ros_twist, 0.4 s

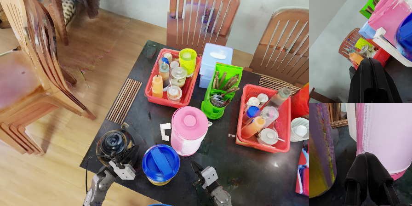R 264 -124 123, 79 60 -14, 60 -80 0, 0. L 285 95 249, 75 -67 0, -44 -49 -75, 0. Camera 59 16 1079, 44 2 -90, 3 -100 -1

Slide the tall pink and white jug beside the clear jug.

right_twist: {linear: {x: 0.047, y: -0.049, z: 0.040}, angular: {x: 0.00, y: -0.11, z: -0.04}}
right_gripper: {position: 0.000}
left_twist: {linear: {x: 0.122, y: -0.045, z: 0.052}, angular: {x: -0.02, y: 0.23, z: -0.17}}
left_gripper: {position: 0.000}
